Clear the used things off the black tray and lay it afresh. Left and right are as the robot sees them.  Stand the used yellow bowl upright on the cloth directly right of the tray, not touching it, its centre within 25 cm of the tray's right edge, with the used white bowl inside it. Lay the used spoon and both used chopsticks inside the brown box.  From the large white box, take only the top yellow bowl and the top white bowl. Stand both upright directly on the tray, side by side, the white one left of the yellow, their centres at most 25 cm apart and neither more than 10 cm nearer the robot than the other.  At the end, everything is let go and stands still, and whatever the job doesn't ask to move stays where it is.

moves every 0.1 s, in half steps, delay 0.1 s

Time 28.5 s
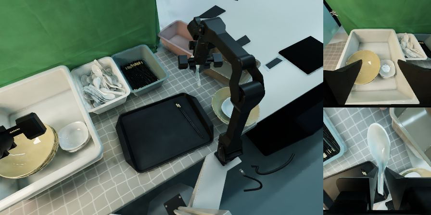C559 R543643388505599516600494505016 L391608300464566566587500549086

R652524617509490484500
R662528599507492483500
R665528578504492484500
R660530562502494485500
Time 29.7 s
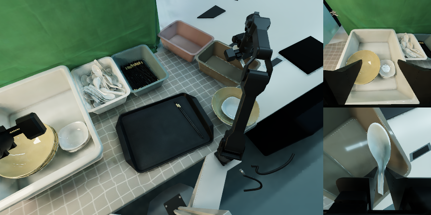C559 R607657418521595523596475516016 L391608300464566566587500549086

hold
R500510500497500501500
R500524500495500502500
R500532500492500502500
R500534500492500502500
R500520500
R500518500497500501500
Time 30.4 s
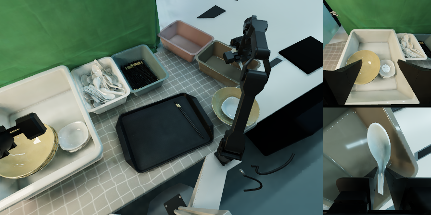C559 R606661418520596519596477517016 L391608300464566566587500549086

R500524500495500502500
R500530500495500502500
R500534500495500502500
R500532500495500502500
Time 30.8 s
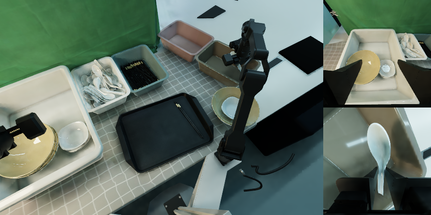C559 R606667418519597516596479517016 L391608300464566566587500549086

R500532500492500502500
R500520500
R500520500
R500526500497500501500
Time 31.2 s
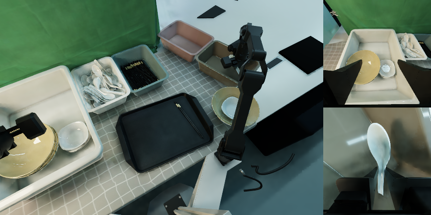C559 R606671417518598512596480518016 L391608300464566566587500549086

R500532500495500502500
R500524500
R500518500
R500520500497500501500
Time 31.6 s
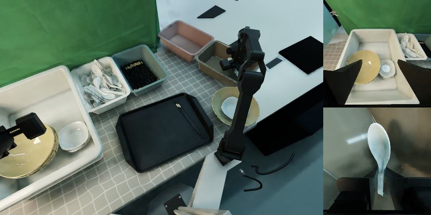C559 R606676417517598510596481519016 L391608300464566566587500549086

R503514499497500501515
R500504500498500499515
R500500500500500500507
hold
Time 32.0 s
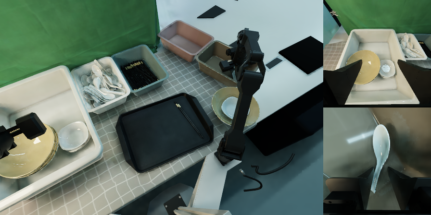C559 R606679417517598509596482519031 L391608300464566566587500549086

hold
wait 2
R498470499503500499500
R495438497508500498500
R485412489511498501500
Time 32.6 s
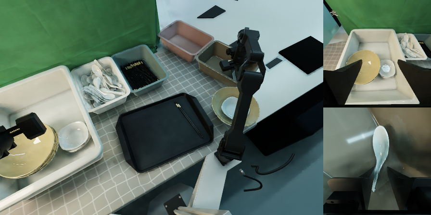C559 R606675417517598510596481519030 L391608300464566566587500549086

R477404483511494504500
R462416461509488512500
R450430447508482518500
R442438440512480520500
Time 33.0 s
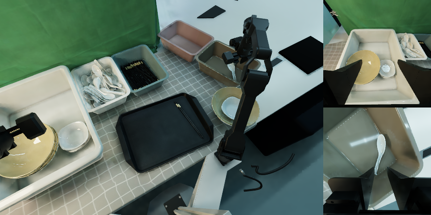C559 R601657412512598518596484523030 L391608300464566566587500549086

R441438437516480520500
R443438438521480521500
R445438439521480521500
R456452452516484516505
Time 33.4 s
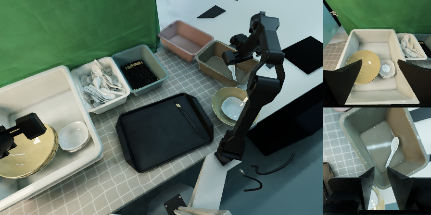C559 R589644400494595530594495534030 L391608300464566566587500549086

R466466463512490511505
R483482481506494506500
R496494495
hold
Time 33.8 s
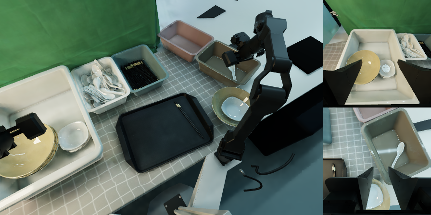C559 R584638394486592536592499540035 L391608300464566566587500549086

hold
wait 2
R492502498
R465510492497498501500
R433522485495496502500
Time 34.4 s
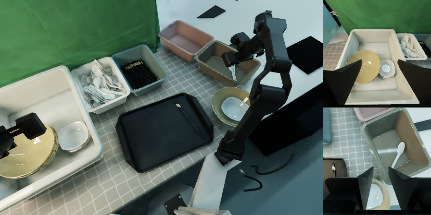C559 R582638394485592536591499541035 L391608300464566566587500549086

R404534472493496501500
R386542457491496500500
R376552440489494499500
R374558423489492499500
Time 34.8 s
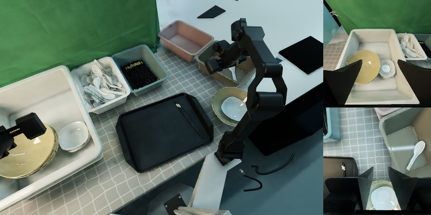C559 R563645387485594530590501544035 L391608300464566566587500549086

R380562408492492498500
R394564398493494496500
R414564395496494495500
R432562396496494495500
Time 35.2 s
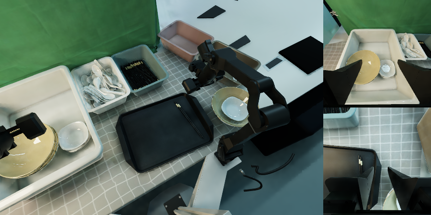C559 R539657368486596523587501549035 L391608300464566566587500549086

R452558405497494496500
R468548418
R481536439499496497500
R490522465
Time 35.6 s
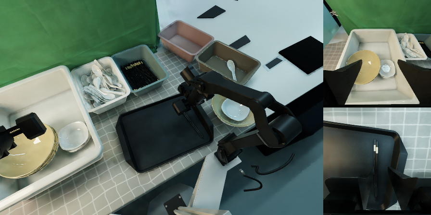C559 R531668350488597521585499552035 L391608300464566566587500549086

R497510485
hold
hold
hold
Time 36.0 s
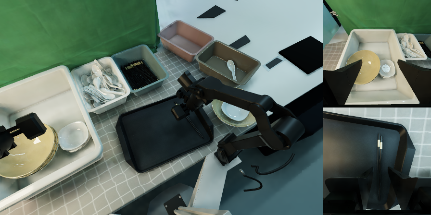C559 R530669347488597521585499553035 L391608300464566566587500549086

hold
R500502500500500500492
R499506502500502500492
R499510502
R500512500
R500510500
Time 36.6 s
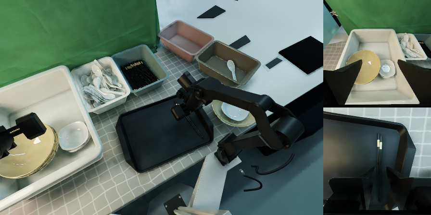C559 R530670347488597522585499552028 L391608300464566566587500549086

R500510500
R500510500
R498510499
R499510502
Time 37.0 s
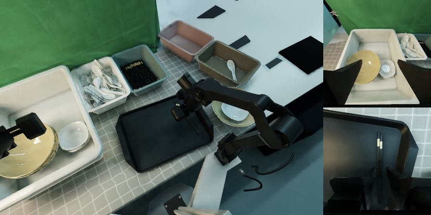C559 R530672347488597522585499552026 L391608300464566566587500549086

R499510502
R500512500
R500512500
R500510500
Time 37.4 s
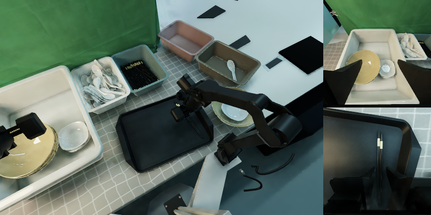C559 R530674347488597522585499552026 L391608300464566566587500549086

R500510500
R498510499500502500500
R500510500
R500508500
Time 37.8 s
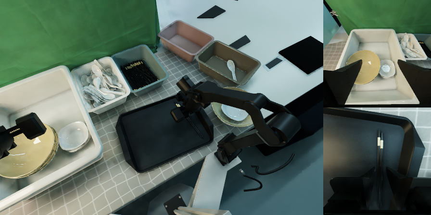C559 R529676347489597522586499552026 L391608300464566566587500549086

R500508500
R500508500
R500510500
R500510500
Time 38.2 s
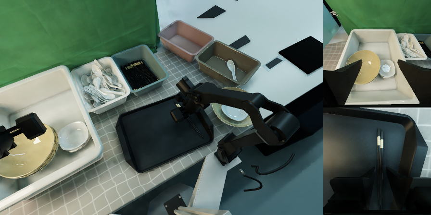C559 R529678347489597522586499551026 L391608300464566566587500549086

R499510502
R500510500
R500510500
R500508500
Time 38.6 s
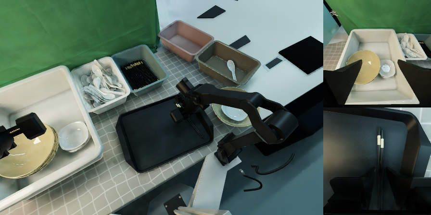C559 R529679347489597522586499551026 L391608300464566566587500549086

R500508500
R500506500
R500506500
R500506500
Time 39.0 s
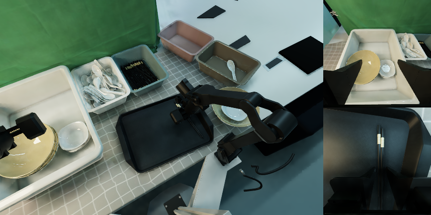C559 R529681347489597522586499551026 L391608300464566566587500549086

R500506500
R500500500
hold
hold
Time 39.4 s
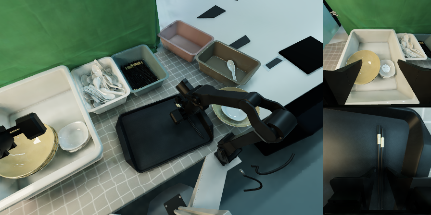C559 R529681347489597522586498551026 L391608300464566566587500549086

hold
R500500500
R499498502
R497498501502500501474
R500500500502500501474
